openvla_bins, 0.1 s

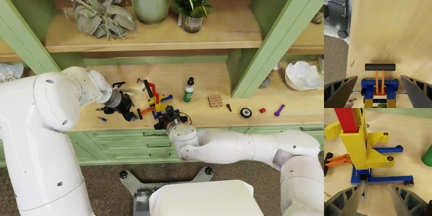R 23 45 840, -18 -25 95, 96 -25 12, 41. L -127 14 849, 41 32 85, -33 -82 47, 68. Camera 809, 0 -50 -87

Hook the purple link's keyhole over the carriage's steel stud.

137 128 128 129 131 132 128 126 127 128 129 127 128 196
